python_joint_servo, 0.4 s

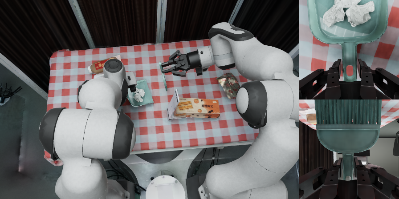R joints -17 25 15 -119 71 100 -7, 529 -44 215, -10 97 -24, -100 -10 1, 21. L joints -33 14 23 -144 -5 156 25, 460 189 62, 0 6 -100, -97 -24 -2, 31. Camera 7 57 1192, 36 -2 -93, -7 -100 -1
right.servo_j([-0.289, 0.432, 0.256, -2.082, 1.235, 1.752, -0.121])
right.gripper.move(0.021)
left.servo_j([-0.576, 0.252, 0.401, -2.508, -0.086, 2.726, 0.431])
left.gripper.move(0.031)

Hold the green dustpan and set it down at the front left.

right.servo_j([-0.286, 0.165, 0.206, -2.295, 1.235, 2.042, 0.003])
right.gripper.move(0.000)
left.servo_j([-0.597, 0.126, 0.463, -2.638, -0.047, 2.723, 0.233])
left.gripper.move(0.000)
